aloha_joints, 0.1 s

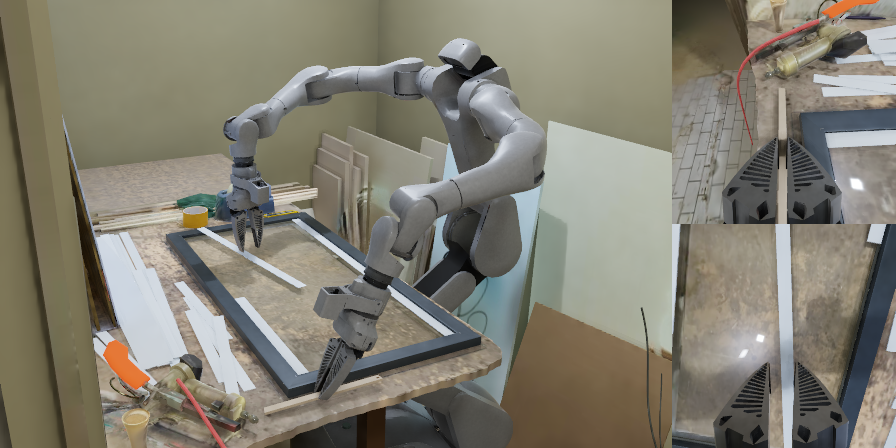R joints 16 -45 -101 -89 4 -25 76, 545 -206 51, -2 1 -100, 95 32 -1, 44. L joints 12 81 70 -81 -92 51 6, 580 538 25, 45 3 -89, 7 -100 0, 13. Camera 975 1684 816, -32 -88 -34, -94 35 0
[0.213, 1.405, 1.215, -1.408, -1.614, 0.888, 0.102, 0.11, 0.284, -0.785, -1.755, -1.553, 0.078, -0.433, 1.323, 0.37]

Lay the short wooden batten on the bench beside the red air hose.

[0.216, 1.401, 1.217, -1.404, -1.607, 0.881, 0.102, 0.07, 0.324, -0.774, -1.787, -1.541, 0.096, -0.419, 1.308, 0.36]
